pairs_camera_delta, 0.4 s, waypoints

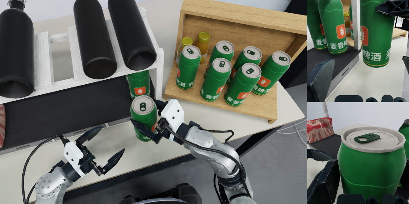R -29 24 539, -83 -43 35, 55 -71 43, 66. L -114 101 557, 71 -59 39, 70 61 -37, 86. Camera 681, 0 -50 -87

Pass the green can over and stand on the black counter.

R: position x=-19 y=-6 z=-13 rotation rx=+2.1 ry=-2.7 rz=-0.5 grip=-13 | L: position x=+2 y=+2 z=+1 rotation rx=-0.2 ry=+0.1 rz=+0.4
